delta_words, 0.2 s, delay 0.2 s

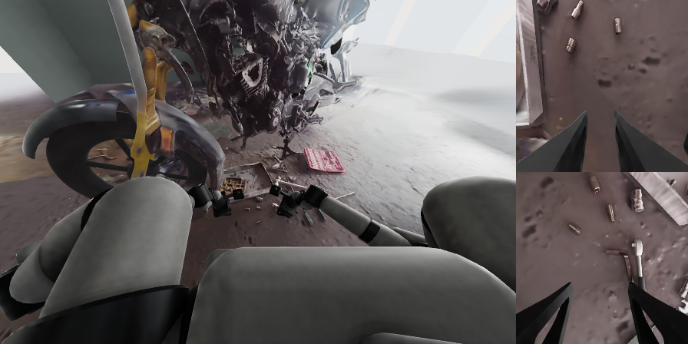R 113 615 360, -38 90 20, 44 -1 90, 59. L -135 611 342, 28 96 10, 32 1 -95, 28. Base. Camera 750, 0 71 70, 100 0 0

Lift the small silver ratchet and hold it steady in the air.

R right 0 tipaway 0 open 1 L right 0 tipaway 0 close 1 B515488510
